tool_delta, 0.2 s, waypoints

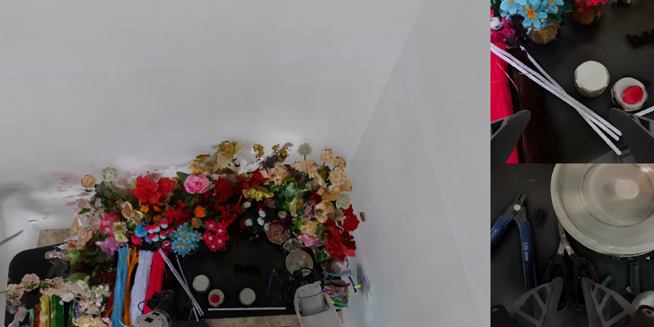R 150 1477 269, -10 93 36, 97 1 26, 21. L -266 1388 223, 21 81 54, 94 -2 -33, 82. Camera 1495, -2 88 47, 100 2 0

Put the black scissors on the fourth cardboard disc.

R499500506500500500497 L500500500500500500501
